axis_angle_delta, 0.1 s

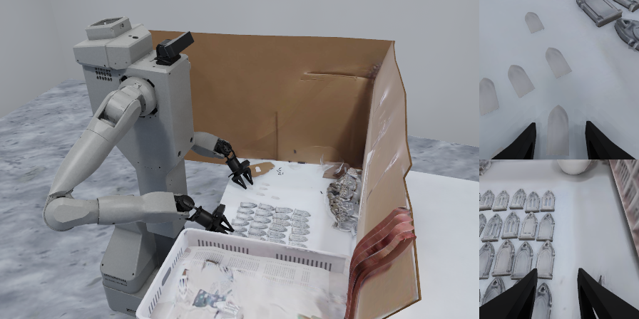R 439 -262 125, 86 12 -50, 8 -99 -9, 36. L 362 188 15, 71 -30 -63, -47 -88 -10, 42. Camera 887 -1392 1306, -28 78 -56, 94 34 0

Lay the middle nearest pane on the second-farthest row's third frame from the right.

right position: 0.0 0.0 0.0; gripper: 3.7
left position: 0.1 0.0 -0.4; rotation: -0.69 -0.12 0.71 0.4; gripper: 4.2
